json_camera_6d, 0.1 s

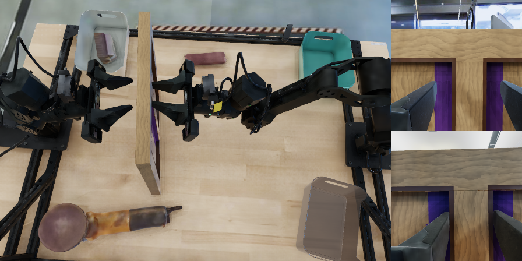R -84 -72 578, -92 -9 -39, -7 -93 36, 36. L -139 -74 572, 96 -16 -22, 7 93 -37, 56. Camera 795, 1 -36 -93
{"right": {"position": [-0.084, -0.072, 0.578], "rotation": [0.394, -0.359, -0.846, -0.066, -0.929, 0.364], "gripper": 0.036}, "left": {"position": [-0.139, -0.074, 0.572], "rotation": [-0.262, -0.339, -0.903, 0.066, 0.928, -0.367], "gripper": 0.056}}

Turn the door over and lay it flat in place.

{"right": {"position": [-0.084, -0.072, 0.578], "rotation": [0.394, -0.359, -0.846, -0.066, -0.929, 0.364], "gripper": 0.000}, "left": {"position": [-0.135, -0.072, 0.572], "rotation": [-0.283, -0.341, -0.896, 0.065, 0.926, -0.373], "gripper": 0.056}}
